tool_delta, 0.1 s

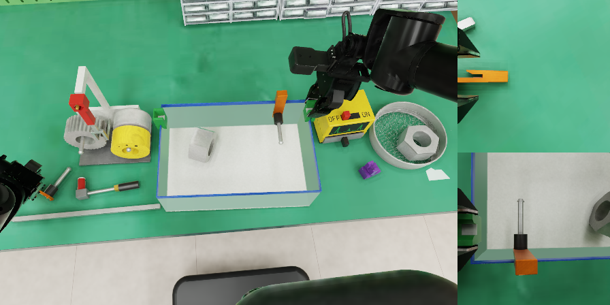R 210 700 444, -27 96 -2, -4 1 100, 34. L -519 794 274, -45 86 23, 46 0 89, 43. Camera 862, 0 91 42, 100 0 0

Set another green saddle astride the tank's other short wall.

R499500508500500500466 L500500500500500500501
